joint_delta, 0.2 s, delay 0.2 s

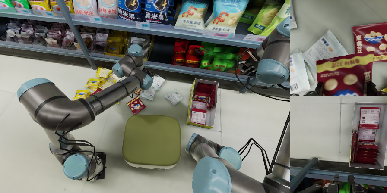R joints 59 -115 99 -90 -93 -18, 374 -470 431, 22 -19 -96, 24 96 -14, 18. L joints 47 -69 93 -113 -92 -71, 529 58 134, -3 -2 -100, -47 88 0, 71. Camera -39 23 1003, 46 0 -89, -4 -100 -2

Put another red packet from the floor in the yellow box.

R500500500500500500501 L334594344566503544479
